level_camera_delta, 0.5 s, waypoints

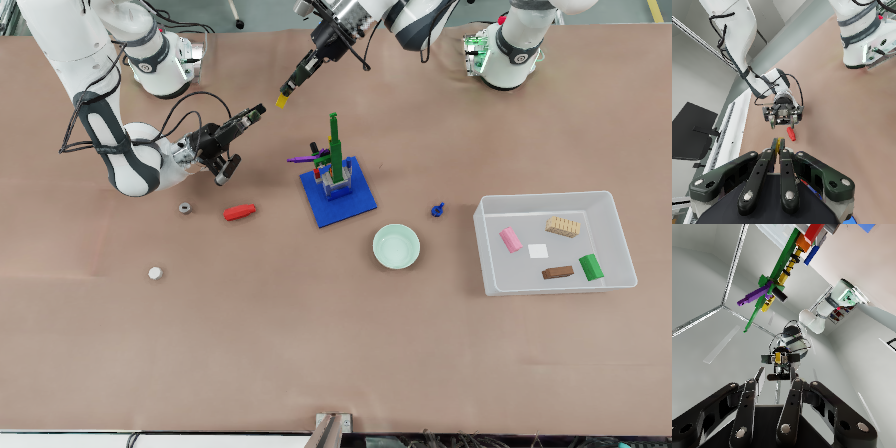R -205 749 550, 87 -43 25, 7 59 80, 40. L -130 704 573, -71 59 -39, 6 60 80, 3. Camera 1022, -3 94 35, 100 4 0

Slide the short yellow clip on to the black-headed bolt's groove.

R500500500500500500500 L508499504500500500497
